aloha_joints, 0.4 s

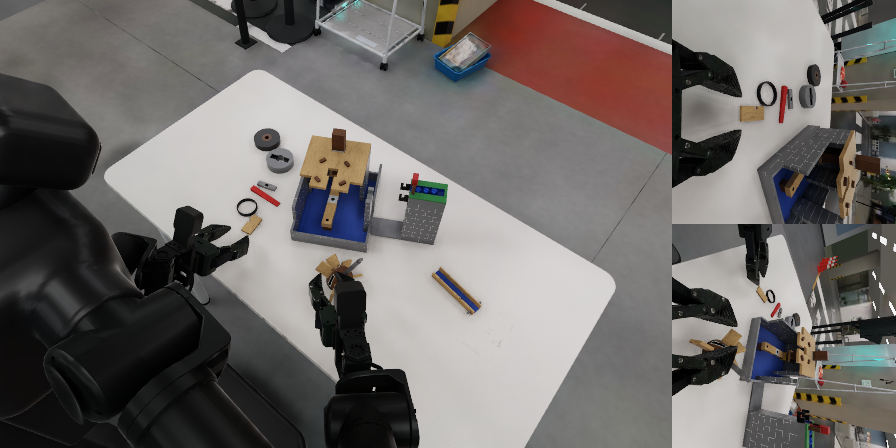R joints 16 -83 33 -119 -53 -17 7, 347 -181 120, 56 72 -41, 76 -64 -10, 30. L joints 19 23 -44 -121 26 14 62, 328 96 28, 83 15 -53, 18 -98 0, 49. Camera 17 -490 976, 42 37 -83, 65 -76 -1
[0.326, 0.409, -0.769, -2.115, 0.454, 0.244, 1.087, 0.52, 0.283, -1.446, 0.579, -2.085, -0.919, -0.299, 0.118, 0.31]

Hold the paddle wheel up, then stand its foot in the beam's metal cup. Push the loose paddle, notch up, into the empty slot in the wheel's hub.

[0.326, 0.409, -0.769, -2.115, 0.454, 0.244, 1.087, 0.51, 0.332, -1.407, 0.604, -1.822, -0.916, -0.543, 0.370, 0.29]
